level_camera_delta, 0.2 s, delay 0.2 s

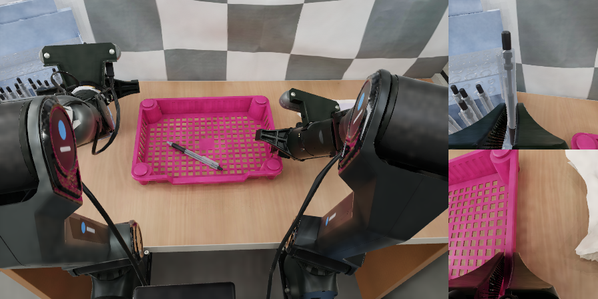R 122 538 434, -35 80 49, 93 37 6, 7. L -247 432 515, -28 38 88, 96 9 26, 9. Camera 581, 2 78 62, 100 -2 0

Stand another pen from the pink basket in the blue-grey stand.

R499502497498500501494 L470502509510492497495
